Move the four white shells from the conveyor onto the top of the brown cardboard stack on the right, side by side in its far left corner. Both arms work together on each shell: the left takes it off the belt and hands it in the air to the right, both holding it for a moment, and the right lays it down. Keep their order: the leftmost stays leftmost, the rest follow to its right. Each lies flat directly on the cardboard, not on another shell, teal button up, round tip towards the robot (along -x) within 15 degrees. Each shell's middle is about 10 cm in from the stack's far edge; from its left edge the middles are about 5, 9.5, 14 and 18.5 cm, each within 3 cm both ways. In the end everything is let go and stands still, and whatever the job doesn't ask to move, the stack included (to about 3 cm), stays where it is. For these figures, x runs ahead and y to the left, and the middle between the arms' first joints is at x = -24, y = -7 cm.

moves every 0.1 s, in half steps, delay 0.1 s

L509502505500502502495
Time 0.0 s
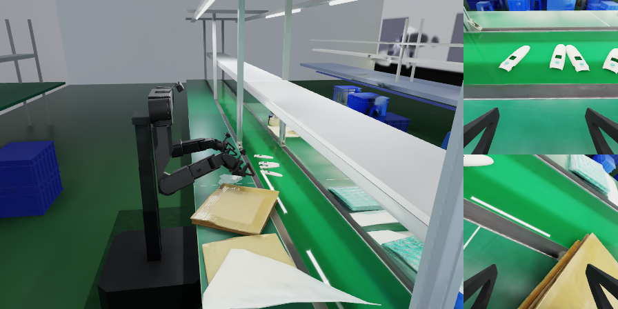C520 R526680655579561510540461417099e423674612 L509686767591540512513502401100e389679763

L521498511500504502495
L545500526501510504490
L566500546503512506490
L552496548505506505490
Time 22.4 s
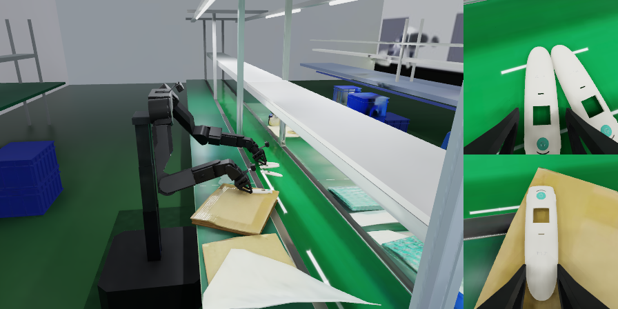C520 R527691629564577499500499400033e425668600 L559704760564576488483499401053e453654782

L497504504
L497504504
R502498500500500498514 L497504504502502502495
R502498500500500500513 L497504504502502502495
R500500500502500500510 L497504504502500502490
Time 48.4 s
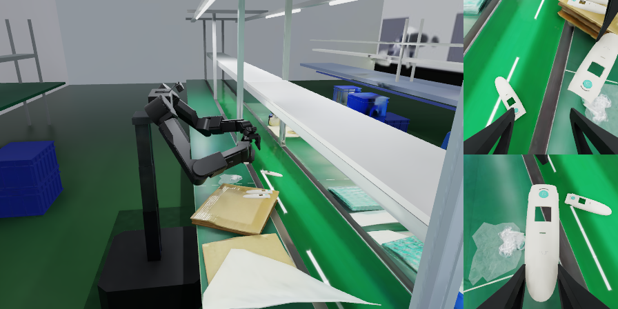C520 R522673682513574566598499482034e463647597 L538668718533570436409504458063e459642791

R503484438503528492500 L552552505494472501500
R498482445503522492500 L542552504495474505500
R497488437501524494500 L538556503495476505500
R501484434503528492500 L548558505494472501500
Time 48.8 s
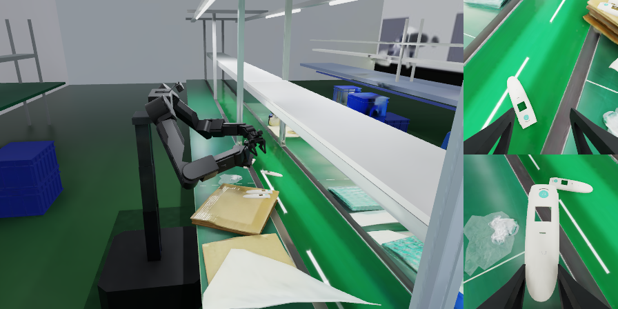C520 R523674669527573563592498462034e452648588 L549674717545566440418504442063e461645785

R496484441501522492500 L539556507495474503500
R499486435501524494500 L536558505495474505500
R501480434503528492500 L542562506495468503500
R498486443501522494500 L528556504497476506500
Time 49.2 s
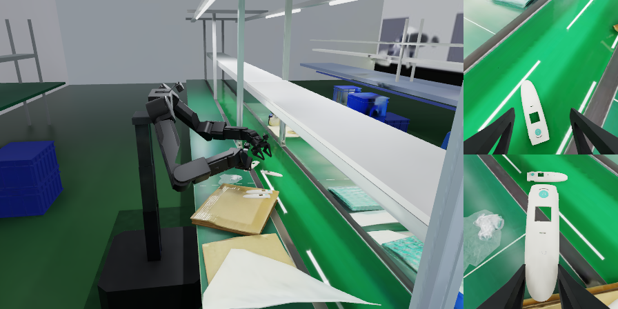C520 R523673657541571558583497445034e443648583 L560681718558563449432503427063e463646779

R496486441501522494500 L516558500495480505500
R501482436503528492500 L521562509496474501500
R496486443499522494500 L511562510497478506500
R498486441499522494500 L498564502497484508500
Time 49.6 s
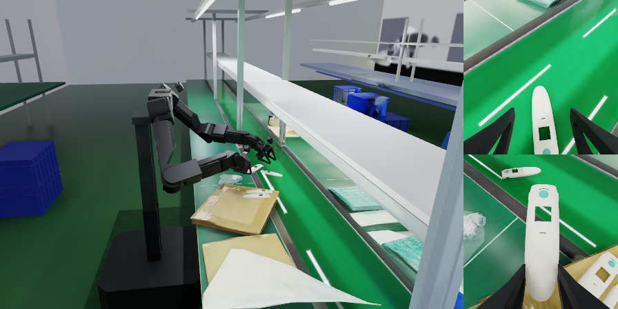C520 R523675646551570550572497431034e434648579 L565687717565562455442502418063e464648773

R503480436503528492500 L499560506497484504500
R498484443501522494500 L497554508497488504500
R498488443499522494500e459502492 L489550507499494506500
R503482436501528492500 L489542509499494506500
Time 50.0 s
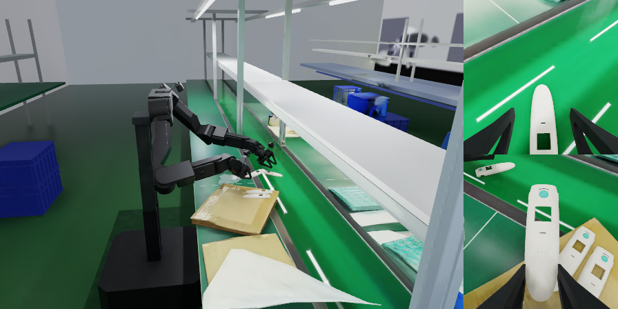C520 R524674635561568541559496419034e426648577 L567693717568560459448500415063e464649769

R501484448503522494500 L489534509501496504500
R498494455503520494500 L487530504
R502496444505528493500 L488526502
R497498451505524495500 L490524503
